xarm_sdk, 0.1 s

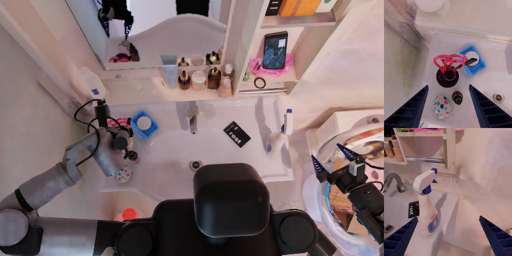R 243 -428 241, 91 33 -26, 34 -94 -1, 103. L 361 312 243, 53 13 -84, 18 -98 -4, 69. Camera 13 59 1214, 33 -2 -94, -6 -100 0
right.set_servo_cartesian([242.8, -428.5, 241.2, -178.1, -74.8, 18.1])
right.set_gripper_position(850)
left.set_servo_cartesian([361.3, 312.5, 242.9, -177.2, -33.3, 9.1])
left.set_gripper_position(569)

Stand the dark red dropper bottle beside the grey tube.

left.set_servo_cartesian([362.3, 306.4, 208.0, -175.9, -29.9, 16.0])
left.set_gripper_position(562)
